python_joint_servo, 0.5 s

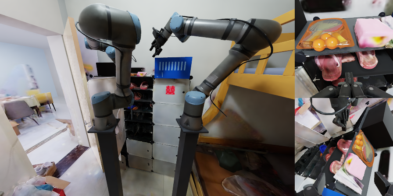R joints -30 -58 -107 -59 82 -64, 356 -33 526, 48 57 -67, 67 26 70, 88. L joints -62 -69 -111 -221 -56 -151, 433 212 351, 82 -22 -53, -28 -96 -3, 0. Camera -562 6 387, 95 0 -30, 0 -100 0
right.servo_j([-0.526, -1.012, -1.869, -1.025, 1.432, -1.110])
right.gripper.move(0.088)
left.servo_j([-1.076, -1.208, -1.938, -3.865, -0.972, -2.641])
left.gripper.move(0.000)

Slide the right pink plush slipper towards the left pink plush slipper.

right.gripper.move(0.087)
left.servo_j([-1.428, -1.309, -2.104, -3.363, -1.273, -2.939])
